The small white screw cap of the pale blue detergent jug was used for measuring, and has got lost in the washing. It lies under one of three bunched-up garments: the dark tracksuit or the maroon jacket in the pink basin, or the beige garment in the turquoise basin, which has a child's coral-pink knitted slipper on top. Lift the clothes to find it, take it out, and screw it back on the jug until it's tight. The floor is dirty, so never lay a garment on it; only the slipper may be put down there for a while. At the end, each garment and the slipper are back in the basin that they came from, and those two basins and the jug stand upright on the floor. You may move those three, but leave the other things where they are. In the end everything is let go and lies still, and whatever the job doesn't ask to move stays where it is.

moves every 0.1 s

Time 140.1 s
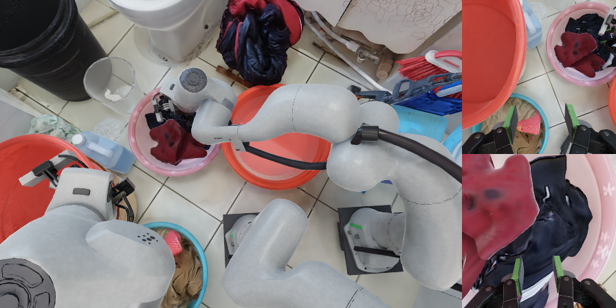C577 R456723339476596513470480593043e571621281 L432635255477593530579500562065e558582188

R502499500
R500497500
R498498499
R497498500
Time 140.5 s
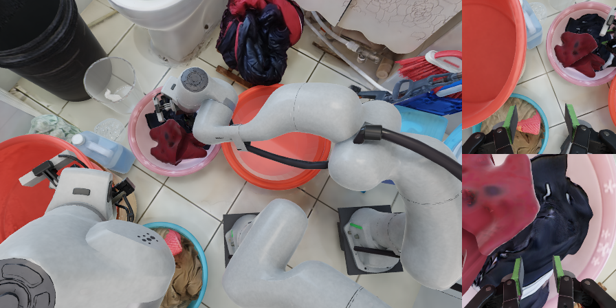C577 R457723339476596513470480593043e572620281 L432635255477593530579500562065e558582188

R497499500
R497499500
R497499500
R497499500
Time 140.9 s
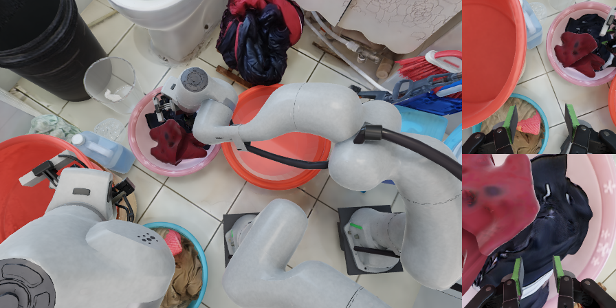C577 R456722339476596513470480593043e572620281 L432635255477593530579500562065e558582188

R498500500
R498500500
hold
hold
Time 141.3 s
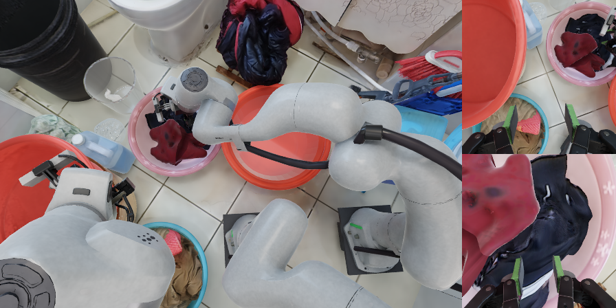C577 R456722339476596513470480593043e572620281 L432635255477593530579500562065e558582188

hold
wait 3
R501486500
R504471498
R514457497
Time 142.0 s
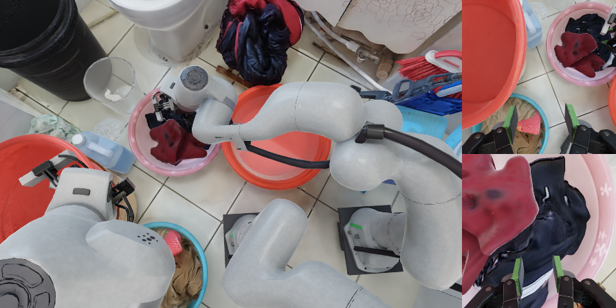C577 R455719339475596513470479593043e573618281 L432635255477593530579500562065e558582188

R525446495
R544442491
R559444485498500497500
R569447481498500496500
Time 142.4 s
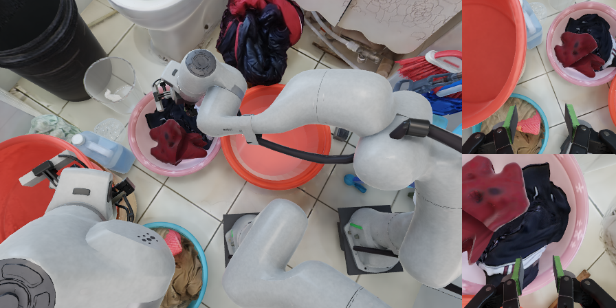C577 R461702341473595515472477593043e580606280 L432635255477593530579500562065e558582188

R558465480498500496500
R559466479498499497500
R559465478498498498500
R563459479497498498500
